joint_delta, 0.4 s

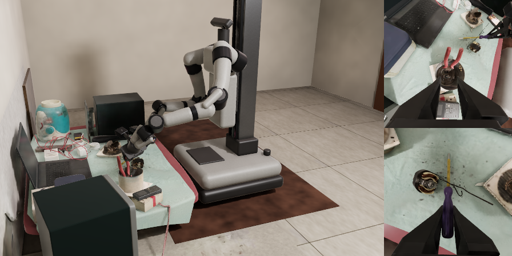R joints 21 17 -13 -125 -10 70 -16, 451 -129 78, 45 18 -88, 35 -94 -1, 20. L joints -30 37 -24 -72 9 21 -68, 591 212 194, 15 -65 -74, -89 -42 19, 33. Torso joints 158. Base. Camera 885 1693 873, -35 -87 -34, -93 37 0

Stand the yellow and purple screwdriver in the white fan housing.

R428622516466536564393493 L514520508473586552465498 B500500502
